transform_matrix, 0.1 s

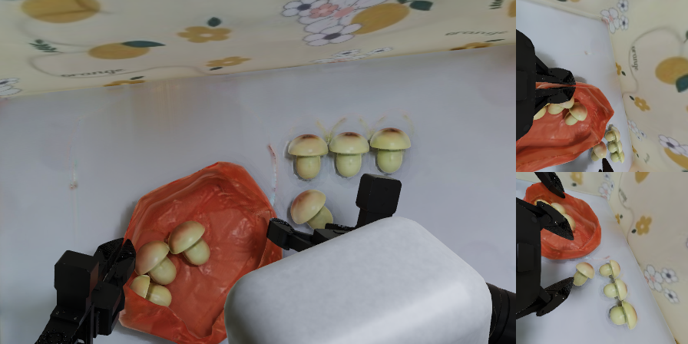R 262 -31 87, 49 29 -82, -15 -90 -41, 90. L 267 249 86, 66 -28 -69, -39 -92 0, 1. Camera 119 55 1105, 22 -3 -97, -14 -99 0
right matrix: 0.858 -0.155 0.490 0.262 -0.329 -0.898 0.293 -0.031 0.394 -0.413 -0.821 0.087; gripper: 0.090
left matrix: 0.640 -0.385 0.665 0.267 -0.267 -0.923 -0.278 0.249 0.720 0.000 -0.694 0.086; gripper: 0.001

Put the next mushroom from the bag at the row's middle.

right matrix: 0.867 0.009 0.498 0.254 -0.193 -0.915 0.353 -0.019 0.459 -0.402 -0.792 0.089
left matrix: 0.640 -0.385 0.665 0.267 -0.267 -0.923 -0.278 0.249 0.721 0.000 -0.693 0.086; gripper: 0.000
